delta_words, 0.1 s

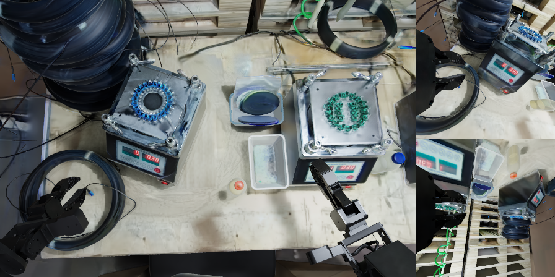R 265 806 104, -40 22 89, -14 -97 18, 25. L -359 917 63, 17 79 59, 32 52 -79, 27. Camera 1097, 0 98 21, 100 0 0

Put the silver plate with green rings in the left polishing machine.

R right 40 down 12 tipaway 3 cw 17 tipleft 2 close 1 L right 23 up 36 tipaway 15 cw 9 tipleft 2 close 4
